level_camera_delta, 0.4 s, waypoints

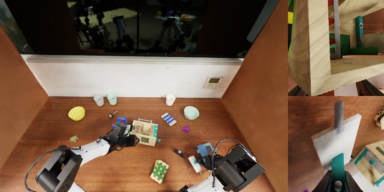R 346 808 247, -67 69 29, -75 -59 -30, 12. L -33 804 364, 61 71 35, 79 -59 -18, 48. Camera 886, 2 73 69, 100 -3 0

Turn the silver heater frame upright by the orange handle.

R503452507517484491489 L498500499516493523500
